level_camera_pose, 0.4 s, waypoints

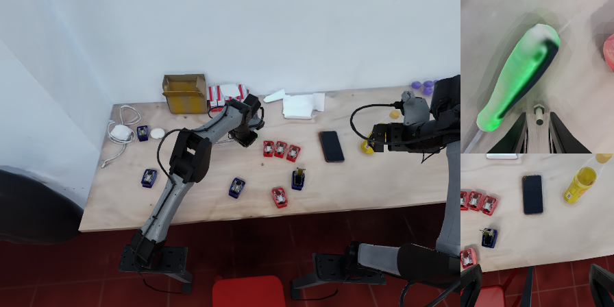R 417 522 363, 4 88 48, 100 -2 -4, 98. L 53 827 570, 14 98 13, 73 -1 -69, 21. Camera 849, -1 85 53, 100 1 0
R604631341504588548600498496098 L513707392514598513573499431021

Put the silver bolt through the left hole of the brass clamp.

R604630341 L513706393514598514572499431000
